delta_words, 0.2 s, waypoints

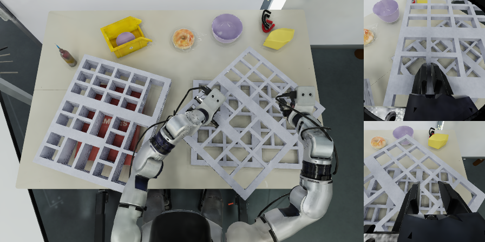R 331 683 253, -2 63 77, 100 0 2, 34. L 111 731 251, 53 66 53, 70 0 -71, 8. Camera 880, -1 97 26, 100 1 0

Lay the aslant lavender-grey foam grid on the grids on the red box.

R right 0 tipaway 0 open 1 L left 31 up 12 away 15 tipaway 1 ccw 2 tipright 2 close 8
